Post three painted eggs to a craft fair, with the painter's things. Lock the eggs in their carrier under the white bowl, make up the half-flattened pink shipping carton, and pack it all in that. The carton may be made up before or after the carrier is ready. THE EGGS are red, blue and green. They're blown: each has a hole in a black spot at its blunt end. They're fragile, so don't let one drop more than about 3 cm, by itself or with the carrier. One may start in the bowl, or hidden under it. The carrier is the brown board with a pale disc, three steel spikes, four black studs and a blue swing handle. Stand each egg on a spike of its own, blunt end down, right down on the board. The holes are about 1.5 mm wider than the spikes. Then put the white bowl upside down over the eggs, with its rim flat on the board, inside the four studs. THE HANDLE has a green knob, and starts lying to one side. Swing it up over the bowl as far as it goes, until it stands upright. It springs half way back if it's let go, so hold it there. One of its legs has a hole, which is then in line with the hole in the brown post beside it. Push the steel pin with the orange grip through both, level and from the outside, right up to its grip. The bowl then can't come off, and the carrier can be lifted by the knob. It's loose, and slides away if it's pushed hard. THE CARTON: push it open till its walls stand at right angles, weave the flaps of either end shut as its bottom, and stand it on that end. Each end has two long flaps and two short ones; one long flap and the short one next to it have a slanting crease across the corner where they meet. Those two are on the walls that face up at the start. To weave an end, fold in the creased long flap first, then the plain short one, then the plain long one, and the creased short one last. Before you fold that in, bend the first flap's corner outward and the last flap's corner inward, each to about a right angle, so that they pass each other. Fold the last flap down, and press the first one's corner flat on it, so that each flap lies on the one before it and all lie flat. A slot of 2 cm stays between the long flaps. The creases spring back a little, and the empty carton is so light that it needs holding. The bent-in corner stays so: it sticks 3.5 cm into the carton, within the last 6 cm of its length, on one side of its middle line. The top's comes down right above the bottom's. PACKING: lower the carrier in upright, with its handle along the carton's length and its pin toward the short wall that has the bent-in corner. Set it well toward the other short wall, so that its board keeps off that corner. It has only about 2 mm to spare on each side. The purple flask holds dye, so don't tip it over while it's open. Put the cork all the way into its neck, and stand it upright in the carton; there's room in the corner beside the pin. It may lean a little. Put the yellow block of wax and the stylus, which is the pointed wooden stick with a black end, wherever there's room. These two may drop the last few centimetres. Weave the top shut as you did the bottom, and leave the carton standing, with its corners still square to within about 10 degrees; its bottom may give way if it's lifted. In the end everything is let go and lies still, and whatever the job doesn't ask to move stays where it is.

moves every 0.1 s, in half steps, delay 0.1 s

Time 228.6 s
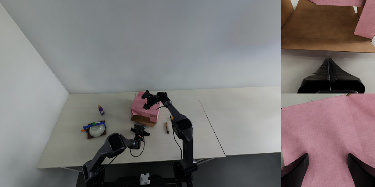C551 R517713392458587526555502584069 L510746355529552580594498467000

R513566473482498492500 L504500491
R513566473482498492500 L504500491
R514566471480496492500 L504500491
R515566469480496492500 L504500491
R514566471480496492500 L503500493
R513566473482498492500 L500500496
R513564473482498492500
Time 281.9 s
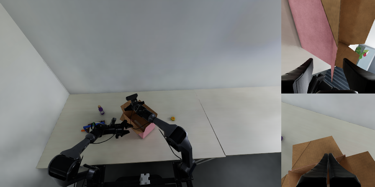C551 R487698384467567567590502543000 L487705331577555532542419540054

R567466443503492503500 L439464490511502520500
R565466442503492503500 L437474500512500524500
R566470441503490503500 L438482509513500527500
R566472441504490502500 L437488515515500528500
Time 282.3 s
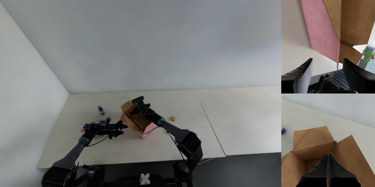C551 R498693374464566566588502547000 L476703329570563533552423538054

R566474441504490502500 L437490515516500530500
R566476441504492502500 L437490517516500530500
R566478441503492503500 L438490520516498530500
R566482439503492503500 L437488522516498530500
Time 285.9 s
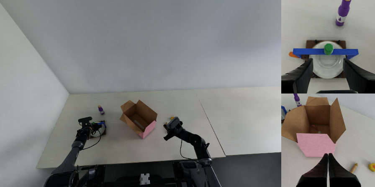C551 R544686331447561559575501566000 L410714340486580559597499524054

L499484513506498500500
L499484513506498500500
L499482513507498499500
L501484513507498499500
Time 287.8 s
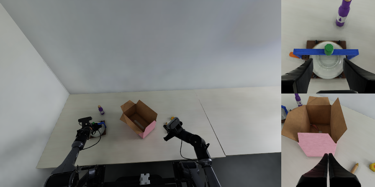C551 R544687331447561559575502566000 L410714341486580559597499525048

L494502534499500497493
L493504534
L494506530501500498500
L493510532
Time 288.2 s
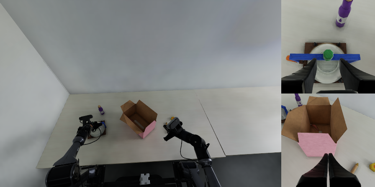C551 R544687331447561559575502566000 L409717345487581557597499524041

L496502524
L497500523
L496500520
L496502520503500499500
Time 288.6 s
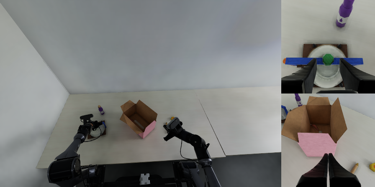C551 R544687331447561559575502566000 L409720347487582556597498524041

L496502520
L495502522
L496500520
L498496516
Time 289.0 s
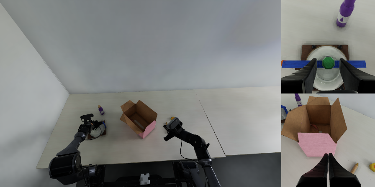C551 R544687331447561559575502566000 L408722349488583555597498524041

L498492514
L497490512
L498488510
L498488510
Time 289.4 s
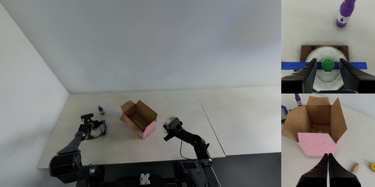C551 R544687331447561559575502566000 L408723350488582555597498524041

L498488510
L498488510
L498488510
L498488510
L498488510
L499490508
L500492506
L500496504
L499496502
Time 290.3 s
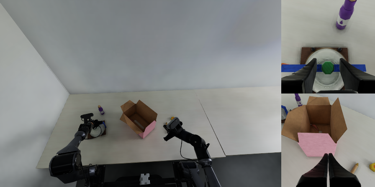C551 R544687331447561559575502566000 L408722351488582556597498524041

hold
hold
L500498500500500500460
L500498500500500500460
L500498500500500500475
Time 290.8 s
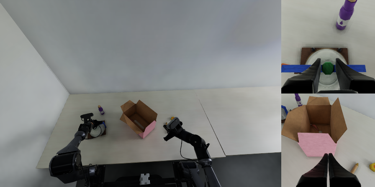C551 R544687330447561559575502566000 L408722351488582556597498524023

L500498500500500500482
L500498500500500500482
L500498500500500500482
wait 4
L500484511506500502490
L500470522512502503490
L504428528516502504490
L509386532518506503490
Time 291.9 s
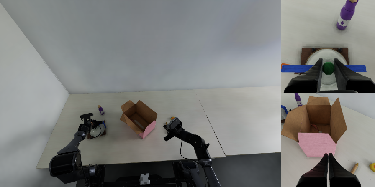C551 R544687330447561559575502566000 L408721350487582556597498525020

L531356539518512503490
L554344548521518502490
L574352552519524501490
L583362551517526501490
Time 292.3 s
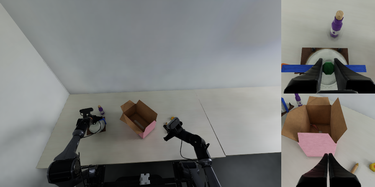C551 R544687330447561559575502566000 L414703355491581558598498518020

L588370549515528500490
L592374551515528500490
L594380554515528500490
L598386556515530500490
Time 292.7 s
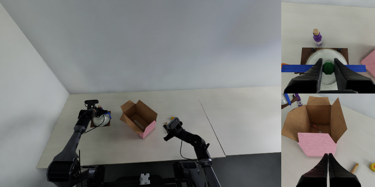C551 R544687330447561559575502566000 L426689361499581559600498505020

L603392555513532499490
L606396557513532499490
L600410552514530497490
L590420548516528498490
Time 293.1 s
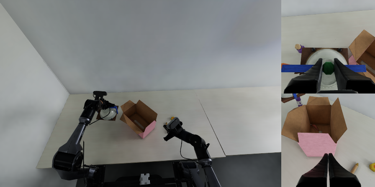C551 R544687330447561559575502566000 L444676370510581558599498486020

L582428543516526498490
L580436542514524497490
L585440541514526497490
L585442541515526495490
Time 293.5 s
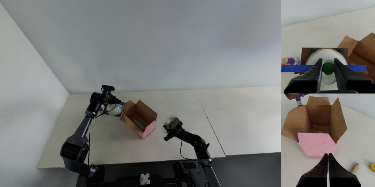C551 R544687330447561559575502566000 L455672376517581556596498474020

L590448529517526496490
L595452516518526494490
L590456507516526493490
L588456491516526493490
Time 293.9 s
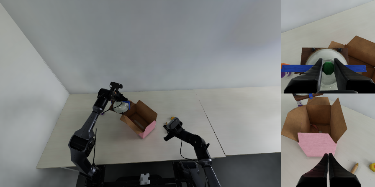C551 R544687330447561559575502566000 L469671379525581553592498460020

L587456478516524493490
L586456471516524493490
L587454467515524491490
L586454464515524491490
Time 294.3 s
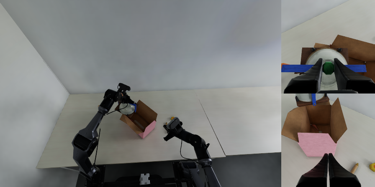C551 R544687330447561559575502566000 L483672374532581548584498446020

L584454463515522491490
L585454462515522491490
L585454462515522491490
L580452464515520489490
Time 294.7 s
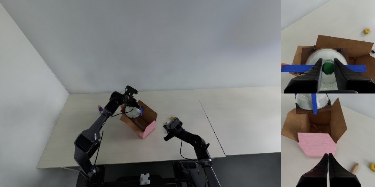C551 R544687330447561559575502566000 L495672368538582544578498437020

L559452477515514489490
L548460483514510488490
L540466488514508488490
L539470490514506488490
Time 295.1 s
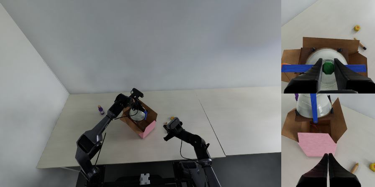C551 R544687330447561559575502566000 L504673363541582540572498431020

L538472492516504487490
L533468494516504487490
L529464497516502487490
L524458499516502487490
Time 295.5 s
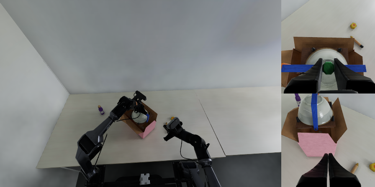C551 R544687330447561559575502566000 L508677360542582538570497428020

L523456501517500485490
L522456500516500487490
L521454502516500487490
L516450504516500487490
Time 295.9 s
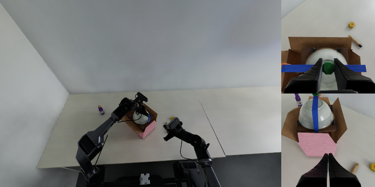C551 R544687330447561559575502566000 L510678358543582538569497428020

L512448507517500485490
L511448509516498487490
L510448508514498486490
L510446508514498486490
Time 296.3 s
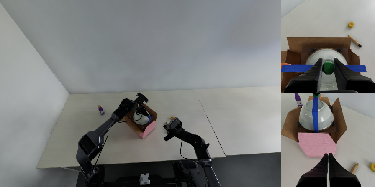C551 R544687330447561559575502566000 L510679358543582537569497427020

L510446508516498487490
L510444508516498487490
L510446508516498487490
L511458509516498483490
L512470512517498481490
L512478512516498483490
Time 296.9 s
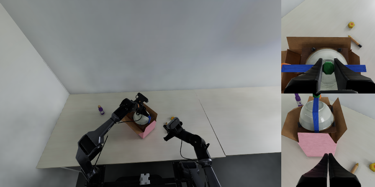C551 R544687330447561559575502566000 L510680358543582538569497428020

L512478512516498483490
L511476511516498483490
L511474511515498485490
L510460513515498485490
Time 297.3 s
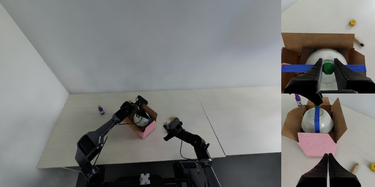C551 R544687330447561559575502566000 L510687358543582538569497428020

L510458513515498485490
L512460514515498485490
L512464514515498485490
L511458511515498485490
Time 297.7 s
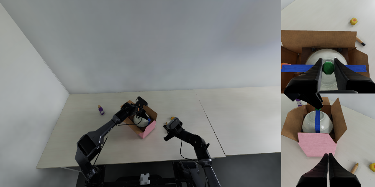C551 R544687330447561559575502566000 L510690358543582537569497428020

L510458513515498485490
L512458514515498485490
L512458514515498485490
L512460514514498486490
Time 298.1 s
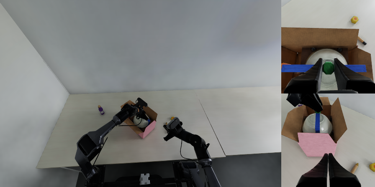C551 R544687330447561559575502566000 L510693358543582537569497428020

L512456514514498486490
L512452512515498485490
L512450514515498485490
L512448514515498485490
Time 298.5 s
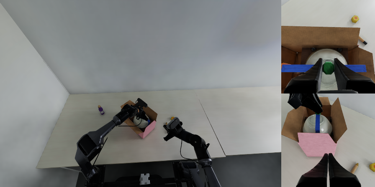C551 R544687330447561559575502566000 L510694358542583537570497428020

L512446514515500485490
L512444514515500485490
L512446514514498486490
L512446514514498486490
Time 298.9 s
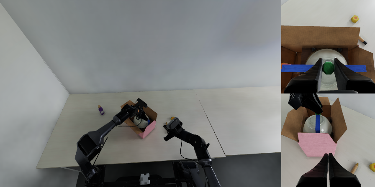C551 R544687330447561559575502566000 L510694358543582537569496428020

L512444514514498486490
L512474514514498486490
L512502514514498488490
L514526514514498488490
L514534514512500488490
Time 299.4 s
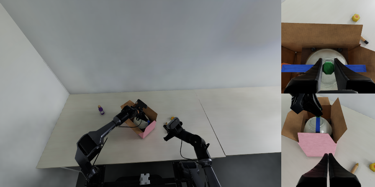C551 R544687330447561559575502566000 L510700358543583537570496428020

L515540515511500489490
L515540515511500489490
L515512517514498488490
L515506517514498488490
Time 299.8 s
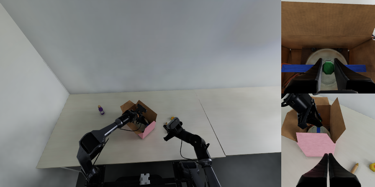C551 R544687330447561559575502566000 L509713357542584536569496428020

L517502518514498488490
L518502518512498488490
L518494518512498488490
L517488516511500489490
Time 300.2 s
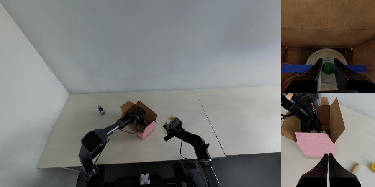C551 R544687330447561559575502566000 L509720357542584536569496428020

L515482515511500489490
L512488512510498491490
L512488512508498490490
L511492511508498492490
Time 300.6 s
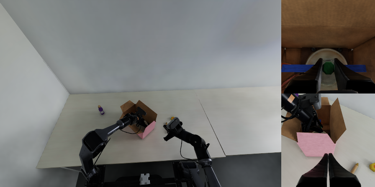C551 R544687330447561559575502566000 L510720357543583537569497428020

L510498508507498494490
L510502508505498493490
L508508508504498495490
L507508505
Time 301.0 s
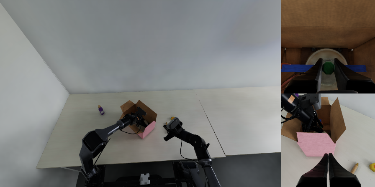C551 R544687330447561559575502566000 L510720358543582537569497428020

L507508505504498495490
L507508505
L507508505
L507508505
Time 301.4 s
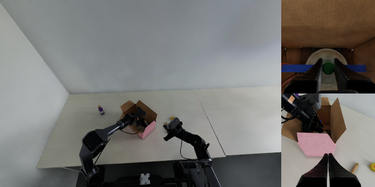C551 R544687330447561559575502566000 L510720358543582538569497428020

L507508505
L507508505
L507508505
L507508505
R514520519491514501540 L507508505502498496517
R530540536485528500540 L507508505502498494517
R537546546483536499540 L502478501502498496514
R539550547482536497524 L492452492499500502500
R536544543484532498511 L486430486
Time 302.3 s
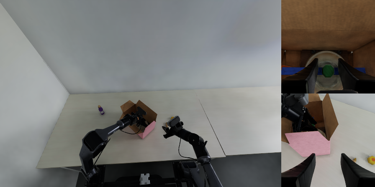C551 R549692336456566561584507554053 L511718358545581538569496428036

R536542543484532498500 L485414485
R534542542484532496500 L484412487
R534540542486530496500 L484416487
R535540547486532496500 L472420490499494502500
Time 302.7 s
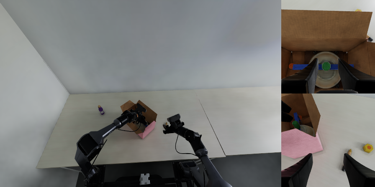C551 R554701341467573559592511537055 L509703357545581538568497427036

R537538552486532496500 L461424495499490502500
R532530548490530498500 L460438498499488502500
R532524548493528497500 L442472509499480502500
R530526549491528496500 L428502518501472503500
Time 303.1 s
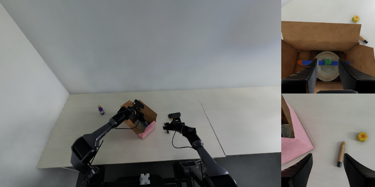C551 R560709346477580555597514520055 L504692356543581541572497430036

R530526549491526496500 L420520521502468501500
R531528550490528498500 L416528526502466501500
R531530550490528498500 L415524528503466499500
R530528549491528496500 L419522527504466500500
